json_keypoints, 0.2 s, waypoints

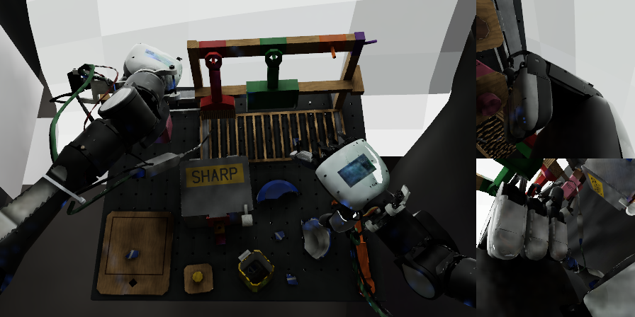R 441 -136 111, 0 79 -62, -79 -38 -48, 96, tips 43 142 76, 51 18 84, 28 80 14, 41 79 -2, 54 79 -14. L 589 142 124, -11 -21 -97, 99 -10 -9, 56, tips 38 -115 76, 38 -33 79, 23 -73 15, 37 -72 0, 53 -72 -12. Camera 147 -12 851, 43 0 -90, -4 -100 -2
{"right": {"points": [441.2, -230.0, 185.4, 486.5, -113.5, 139.1, 395.2, -158.0, 83.1], "thumb": [42.8, 142.1, 75.9], "index": [50.6, 18.4, 83.5], "middle": [27.6, 79.9, 14.2], "ring": [40.7, 78.9, -1.7], "little": [54.2, 78.8, -14.0]}, "left": {"points": [602.8, 166.9, 240.6, 627.0, 138.3, 120.4, 551.3, 146.1, 127.6], "thumb": [37.7, -115.2, 75.8], "index": [38.0, -33.0, 79.3], "middle": [23.3, -72.7, 15.0], "ring": [37.5, -72.4, 0.4], "little": [52.6, -72.2, -12.1]}}

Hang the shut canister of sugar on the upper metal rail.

{"left": {"points": [610.9, 166.8, 240.0, 614.7, 140.8, 121.8, 582.7, 142.4, 124.8]}}
